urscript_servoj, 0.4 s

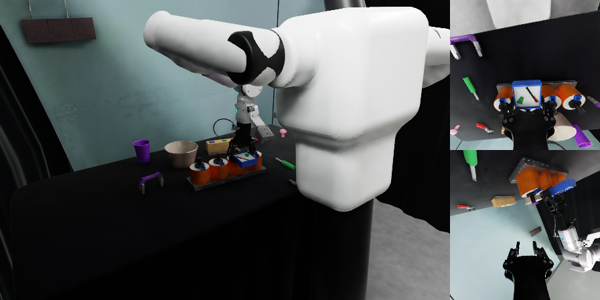R joints 26 84 -71 -119 -101 28 -2, 408 -173 207, 78 61 -15, -56 78 29, 36. L joints -102 6 121 -89 7 -10 -58, 394 -7 86, 13 0 -99, 4 100 0, 71. Camera -438 532 525, 80 -46 -39, -50 -87 -1
servoj([0.4453, 1.4680, -1.2327, -2.0817, -1.7562, 0.4911, -0.0276]) # right
rq_move(128) # right
servoj([-1.7802, 0.1005, 2.1186, -1.5615, 0.1266, -0.1703, -1.0197]) # left
rq_move(5) # left

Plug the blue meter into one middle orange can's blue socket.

servoj([0.5339, 1.5123, -1.1660, -2.1869, -1.6630, 0.1375, 0.0504]) # right
rq_move(0) # right
servoj([-1.8921, 0.2249, 2.0823, -1.7153, 0.0900, -0.1803, -1.0552]) # left
rq_move(0) # left
